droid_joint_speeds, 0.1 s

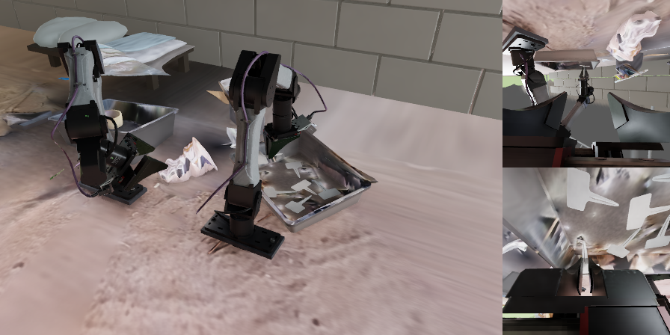R joints 7 102 73 -57 0 47, 308 -165 103, 7 1 -100, -64 -77 -5, 11. L joints -136 77 49 -82 -44 68, 2 35 197, 65 -34 -68, 51 86 6, 87. Camera -699 -635 790, 73 39 -56, 47 -88 -1

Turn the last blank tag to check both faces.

[0.00, 0.06, -0.09, 0.13, 0.04, 0.00, 1.00, 0.00, 0.00, 0.00, 0.00, 0.00, 0.00, 0.00]
